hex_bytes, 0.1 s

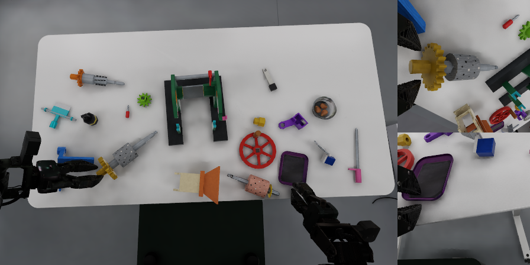R 289 845 -34, -17 84 52, -16 50 -85, 16. L -316 817 13, 73 68 8, 59 -57 -56, 47. Camera 867, -1 99 17, 100 1 0

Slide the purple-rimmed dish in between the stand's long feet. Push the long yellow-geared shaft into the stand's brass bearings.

801805802800805811FFF7FD8028087F57EF804E62
